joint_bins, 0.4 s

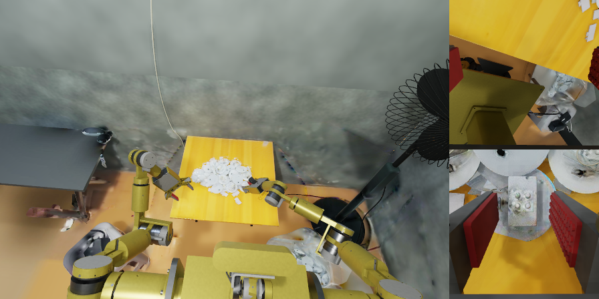R joints -51 92 -159 62 22 -49 -163, 641 -54 33, 44 37 -82, 71 -70 7, 38. L joints -125 -99 92 -99 -28 126 -54, 481 268 177, 2 -48 -87, 48 -76 44, 83. Camera -79 61 1270, 62 2 -78, 7 -100 3

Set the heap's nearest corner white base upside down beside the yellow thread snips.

128 133 128 119 128 133 126 121 128 128 128 128 128 128 128 255
